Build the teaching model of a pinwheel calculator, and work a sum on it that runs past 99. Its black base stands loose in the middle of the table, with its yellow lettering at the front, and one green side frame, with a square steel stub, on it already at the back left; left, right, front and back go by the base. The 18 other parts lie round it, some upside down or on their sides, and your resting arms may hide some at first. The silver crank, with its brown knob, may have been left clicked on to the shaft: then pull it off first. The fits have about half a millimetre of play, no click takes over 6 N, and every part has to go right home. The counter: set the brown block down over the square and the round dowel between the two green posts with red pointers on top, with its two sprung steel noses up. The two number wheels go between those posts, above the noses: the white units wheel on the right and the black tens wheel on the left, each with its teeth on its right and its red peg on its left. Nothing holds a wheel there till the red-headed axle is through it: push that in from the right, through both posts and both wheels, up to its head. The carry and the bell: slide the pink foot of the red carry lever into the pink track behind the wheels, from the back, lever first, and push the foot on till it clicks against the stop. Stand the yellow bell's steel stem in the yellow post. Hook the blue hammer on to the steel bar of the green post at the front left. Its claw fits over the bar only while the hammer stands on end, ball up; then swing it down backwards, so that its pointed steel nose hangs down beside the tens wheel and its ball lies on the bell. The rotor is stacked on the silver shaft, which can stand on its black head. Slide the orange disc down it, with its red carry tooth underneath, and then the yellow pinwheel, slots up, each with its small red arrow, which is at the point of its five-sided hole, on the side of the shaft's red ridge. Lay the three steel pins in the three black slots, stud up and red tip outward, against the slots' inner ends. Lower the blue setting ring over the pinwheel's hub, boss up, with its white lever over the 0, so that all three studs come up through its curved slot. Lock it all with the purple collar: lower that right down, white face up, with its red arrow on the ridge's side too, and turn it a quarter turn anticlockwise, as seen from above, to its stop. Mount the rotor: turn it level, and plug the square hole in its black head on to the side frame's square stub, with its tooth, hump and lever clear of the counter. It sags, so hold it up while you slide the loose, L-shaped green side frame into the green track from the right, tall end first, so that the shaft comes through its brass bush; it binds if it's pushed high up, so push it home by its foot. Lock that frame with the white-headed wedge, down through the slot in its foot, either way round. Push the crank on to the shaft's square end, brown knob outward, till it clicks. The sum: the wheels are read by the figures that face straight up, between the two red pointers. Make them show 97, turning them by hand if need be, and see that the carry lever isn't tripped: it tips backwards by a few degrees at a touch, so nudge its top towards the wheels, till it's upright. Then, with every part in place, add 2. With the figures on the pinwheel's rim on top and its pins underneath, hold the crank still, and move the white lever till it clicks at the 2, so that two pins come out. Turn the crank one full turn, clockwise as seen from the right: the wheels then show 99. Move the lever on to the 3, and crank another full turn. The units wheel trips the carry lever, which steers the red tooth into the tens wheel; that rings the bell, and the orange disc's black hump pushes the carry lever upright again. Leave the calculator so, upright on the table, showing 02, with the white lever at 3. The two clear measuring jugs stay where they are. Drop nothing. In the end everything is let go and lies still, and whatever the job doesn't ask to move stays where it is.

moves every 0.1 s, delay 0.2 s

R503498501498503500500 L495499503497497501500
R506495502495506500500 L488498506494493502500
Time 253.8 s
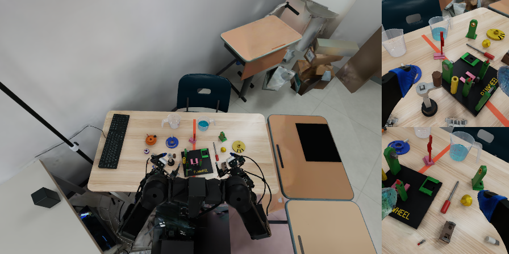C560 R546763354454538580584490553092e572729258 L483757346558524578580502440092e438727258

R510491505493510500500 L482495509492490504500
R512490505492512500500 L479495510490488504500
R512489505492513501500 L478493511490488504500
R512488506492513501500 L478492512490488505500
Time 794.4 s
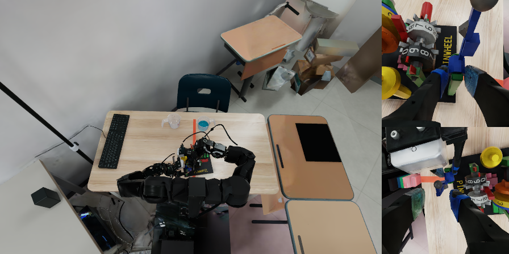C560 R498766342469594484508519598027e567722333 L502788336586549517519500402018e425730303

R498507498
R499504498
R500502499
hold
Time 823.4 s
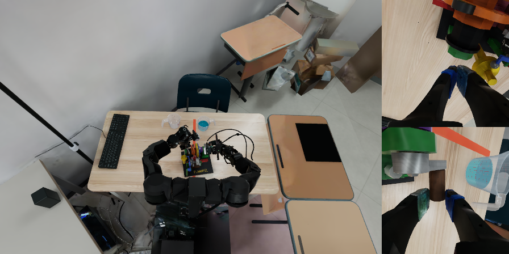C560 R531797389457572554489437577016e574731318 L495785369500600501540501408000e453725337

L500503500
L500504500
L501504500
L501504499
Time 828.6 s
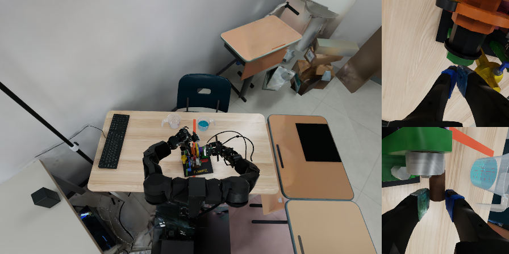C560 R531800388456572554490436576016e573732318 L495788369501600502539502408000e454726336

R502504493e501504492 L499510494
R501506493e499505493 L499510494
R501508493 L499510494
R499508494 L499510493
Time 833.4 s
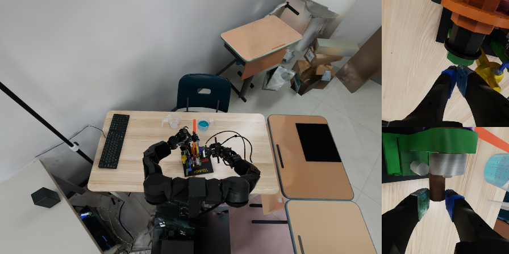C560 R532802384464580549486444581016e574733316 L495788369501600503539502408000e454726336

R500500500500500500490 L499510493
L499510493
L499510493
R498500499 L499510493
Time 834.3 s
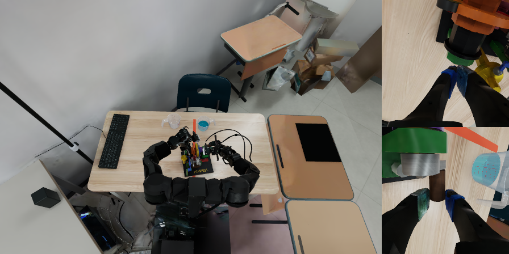C560 R531799388463576553488439579016e574732317 L495788369501600503539502408000e454726336

L499510493
L499510493
R501477491501498503490 L499510493
R503454482503497507490 L499510493
R497466487501496506490 L498510493
R497495498 L497510493
R498504508 L497510493
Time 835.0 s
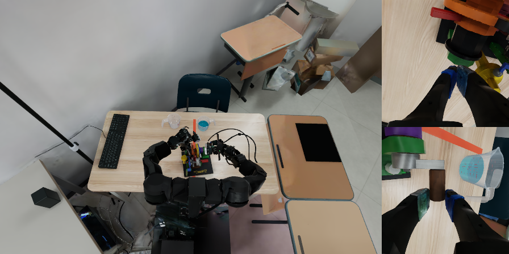C560 R532789385458572555490436576016e580729314 L496788369502600503539502408000e454726336

R498506508 L497510493
R498507508 L497510493
R498507507 L497510493
R499507506 L497510493
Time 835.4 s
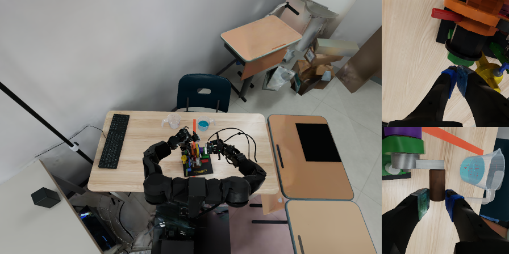C560 R531790387458573554489437577016e579730314 L496788369502600503539502408000e454726336

R499508506 L497510493
R499504504 L497510493
R499503503 L497510493
R499504504 L497510493
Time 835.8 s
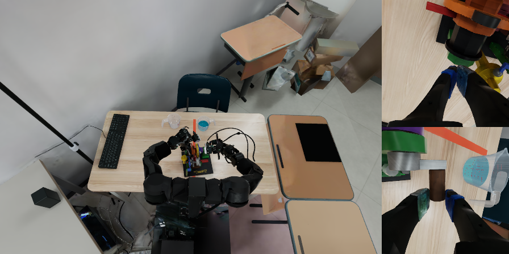C560 R531794388457573553489437577016e577731316 L496788369502600503539502408000e454726336

R498505504 L497510493
R499504503 L497510493
R499504502 L497510493
R499504503 L497510493
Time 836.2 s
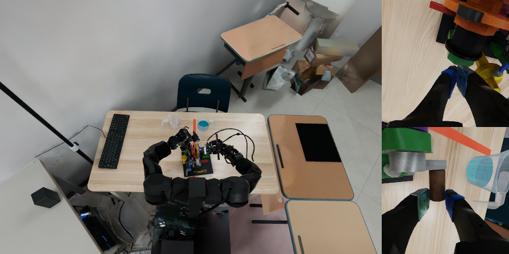C560 R531797388457574553489438578016e575732317 L496788369502600503539502408000e454726336

R499501503 L497510493
R499498504 L497510493
R498497504 L497510493
R498497504 L497510493
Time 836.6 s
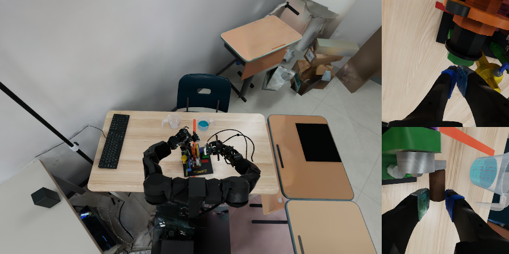C560 R531799388457574552489438578016e574732317 L496788369502600503539502408000e454726336

R499497504 L497510493
R498497504 L497510493
R498497505 L497510493
R498497504 L497510493
R498497504 L497510493
R499497504 L497510493
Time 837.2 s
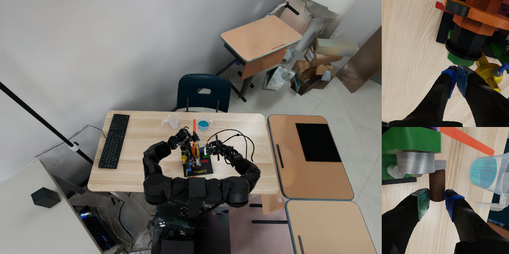C560 R531799388457574552488438578016e574732317 L496788369502600503539502408000e454726336

R499497504 L497511492
R499497504 L497512492
R499497504 L496512492
R499497504 L496512492
R499497504 L497512492
R499497504 L497512492
R499497504 L497512492
R499497504 L497512492
R499497504 L496512492
R499497504 L497512492
R500499502502502501490 L497512492
R502500499503504501490 L496512492
R502498498502503501490 L497512492
R502498498 L497512492
R502500499 L496512492
R502504498 L497512492
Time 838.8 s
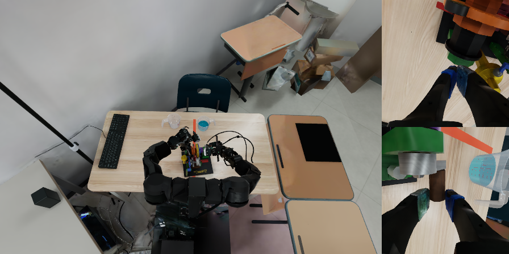C560 R531799388458572555491436576016e574733316 L496788369502600503539502408000e454726336

R502506498 L497512492
R500507498 L496512492
R500506497 L497512492
R500504498 L497512492
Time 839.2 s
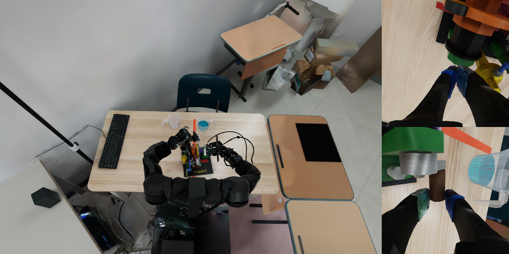C560 R531799387458571556491436576016e574733316 L496788369502600503539502408000e454726336

R500501498 L497512492
R501500497 L497512492
R503500497 L497512492
R500500500 L496512492
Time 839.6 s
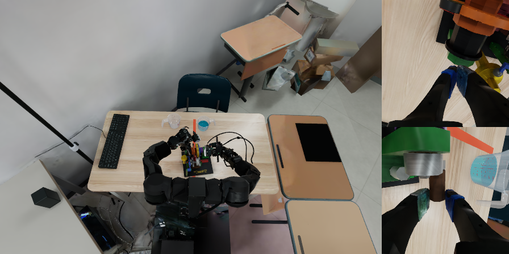C560 R531800387458571556492436576016e574733316 L496788369502600503539502408000e454726336

L497512492
L497512492
L496512492
L497512492
L496512492
L497512492
L497512492
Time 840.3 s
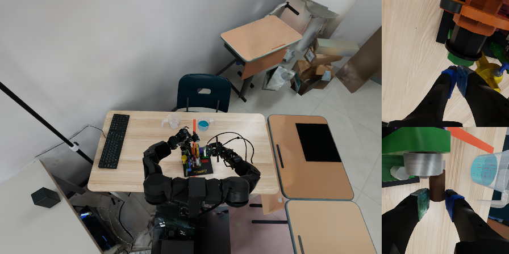C560 R531800387458572556492436576016e574733315 L496788369502600503539502408000e454726336

L497512492
L496512492
L496512492
L497512492
R501501499 L497512492
R501502498 L497512492
R501503497 L497512492
R502504496 L497512492
R502504494 L496512492
R502504493 L497512492
R502504493 L497512492
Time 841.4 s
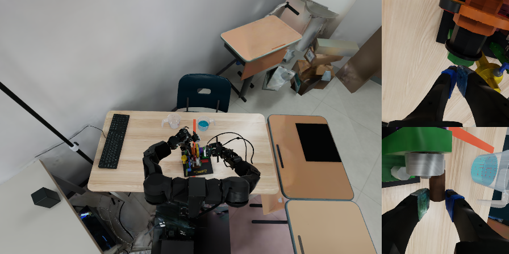C560 R532800387458571556492436576016e574734315 L496788369502600503539502408000e454726336

R502506494 L497512492
R501505494 L496512492
R500506495 L496512492
R500507496 L497512492
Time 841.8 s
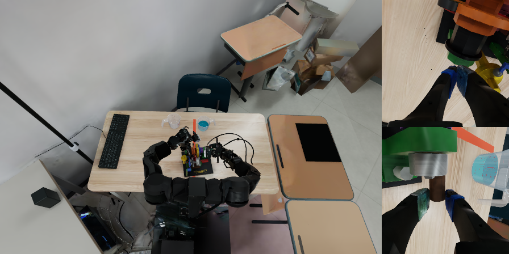C560 R532801386458571557492435576016e574734315 L496788369502600503539502408000e454726336

R499505496 L497512492
R500500500500500500490 L496512492
L497512492
L497512492
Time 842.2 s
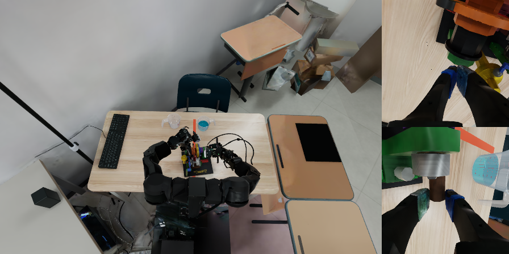C560 R532801386458571557493435575016e574734315 L496788369502600503539502408000e454726336

L497512492
L496512492
L497512492
L497512492
L497512492
L497512492
L496512492
L496512492
L497512492
R501502498 L497512492
R501503497 L496512492
R502504495 L497512492
R502504494 L496512492
R502504494 L496512492
R502504495 L497512492
R502504495 L496512492
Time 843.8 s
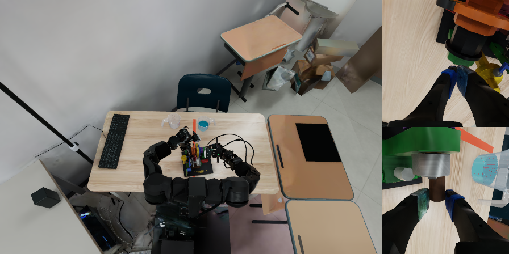C560 R532801386458570558493434575016e574734314 L496788369502600503539502408000e454726336

R502504495 L497512492
R502504495 L497512492
R502504495 L496512492
R502502497 L497512492
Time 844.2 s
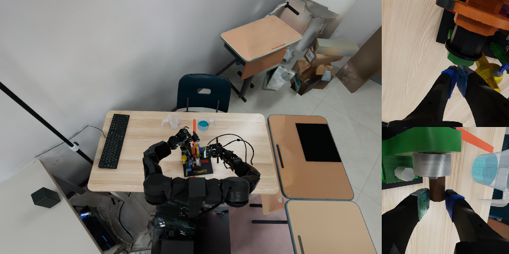C560 R532801386458570558493434575016e574734314 L496788369502600503539502408000e454726336

R501502498 L497512492
L496512492
L496512492
L497512492
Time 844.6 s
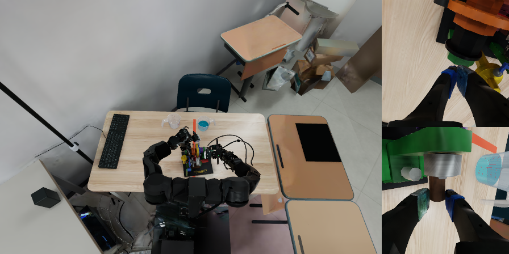C560 R532802384458571557493435576016e574734314 L496788369502600503539502408000e454726336

L497512492
R501500499 L497512492
R501501497 L497512492
R500502496 L496512492
R500501496 L497512492
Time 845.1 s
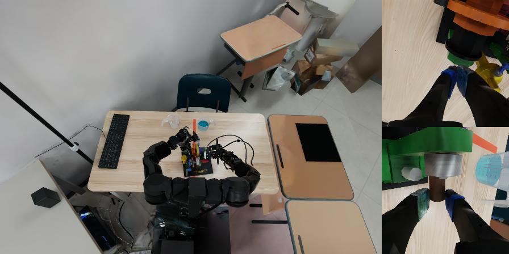C560 R532802384458571557493435576016e574734314 L496788369502600503539502408000e454726336

R501501495 L497512492
R501501495 L497512492
R500500496 L497512492
R500500495 L496512492
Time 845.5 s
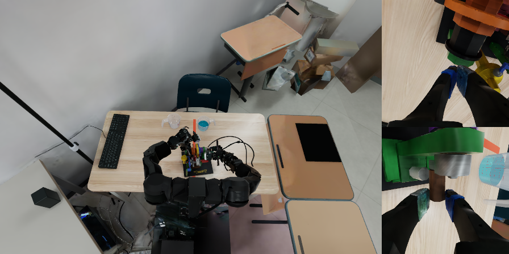C560 R532803382458571556492435576016e575734313 L496788369502600503539502408000e454726336

R501500495 L497512492
R501500495 L497512492
R501499496 L497512492
R501499496 L496512492
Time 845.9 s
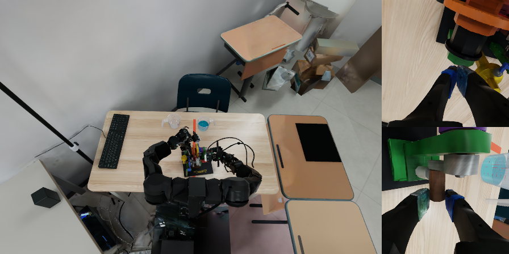C560 R532803380458571556492435576016e576734311 L496788369502600503539502408000e454726336

R500499498 L496512492
L497512492
L496512492
L497512492
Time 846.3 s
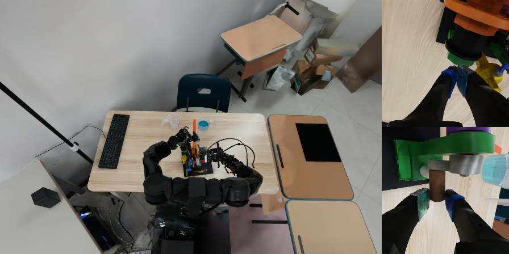C560 R533803379458571556492435576016e577734310 L496788369502600503539502408000e454726336

L497512492
L496512492
L496512492
L497512492
R500498497 L497512492
R501498494 L497512492
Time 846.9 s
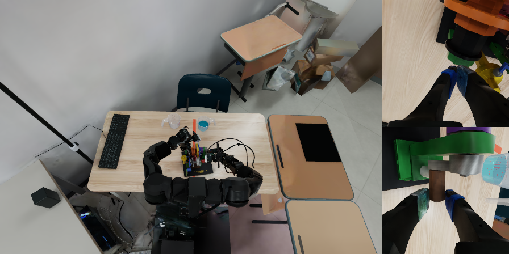C560 R533803379458571557492435576016e577734310 L496788369502600503539502408000e454726336

R501497493 L497512492
R501496494 L496512492
R501495494 L497512492
R501495494 L497512492
